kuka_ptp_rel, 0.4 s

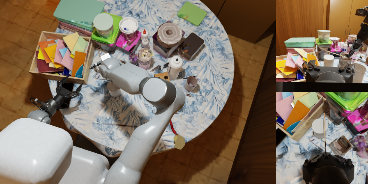R joints 47 76 -104 91 131 -31 18, 522 37 145, 24 22 -95, 73 -68 3, 3. L joints 98 -73 -33 -129 -12 18 3, 415 195 198, 94 -19 -27, -19 -98 2, 89. Camera 89 -260 1391, 29 9 -95, 30 -96 0

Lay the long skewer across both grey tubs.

R: PTP_REL {A1 -2.21, A2 0.53, A3 -0.81, A4 -0.85, A5 -1.21, A6 1.59, A7 -0.13}
R: GRIP(0.0)
